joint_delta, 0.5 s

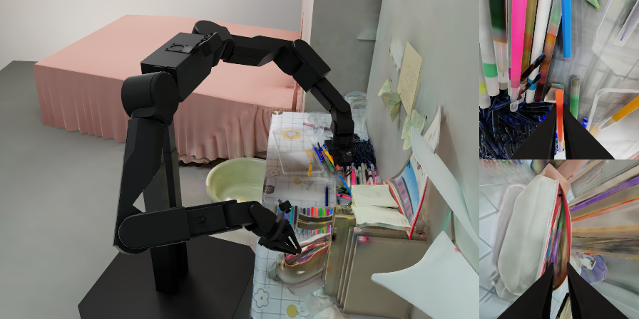R joints -16 47 42 -105 4 13 45, 549 -245 104, 77 7 -63, 62 -32 72, 19. L joints 66 -43 -103 60 61 -35 -48, 573 338 22, -1 0 -100, -89 -46 1, 8. Torso joints 60. Base. Camera 719 -1201 1067, -27 78 -56, 94 33 0

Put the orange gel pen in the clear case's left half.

R526537473389421491565499 L545477504567533508438492 B500500500
